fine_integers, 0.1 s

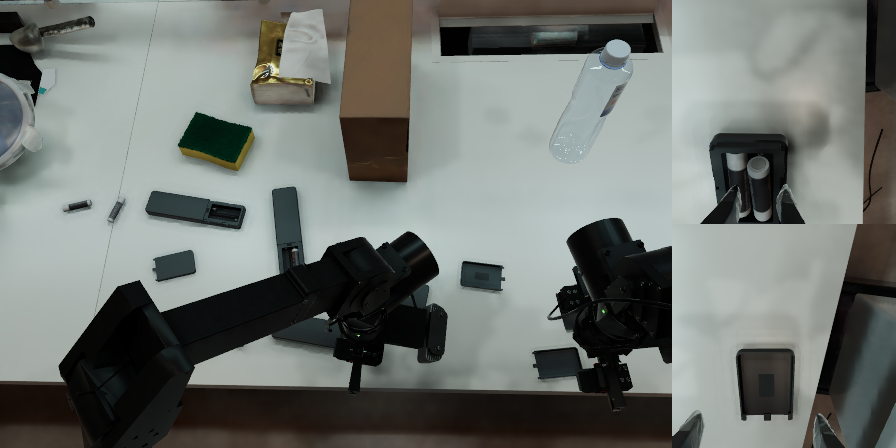R 205 -248 58, -2 0 -100, -99 -11 2, 55. L 222 25 29, -1 1 -100, -99 15 1, 17. Camera -1 4 864, 43 7 -90, 3 -100 -6
20488,-24794,5831,23287,-20908,-171,5470,22238,2453,2919,20460,-23813,-243,1688

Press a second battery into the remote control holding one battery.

20499,-24796,5819,23289,-20902,-189,5432,22295,2732,3918,20469,-23849,-332,1312
